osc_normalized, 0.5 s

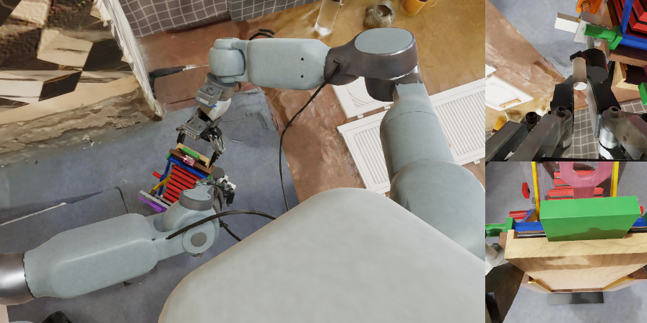R 420 -21 234, -33 60 -72, 87 49 1, 95. L 311 -51 309, 34 -36 -87, 72 70 0, 12. Camera 98 18 1202, 25 -15 -96, -52 -85 0

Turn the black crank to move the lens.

[-0.011, 0.011, 0.000, 0.004, 0.006, 0.008, -0.64, -0.007, 0.005, 0.006, -0.004, 0.006, -0.009, 0.53]
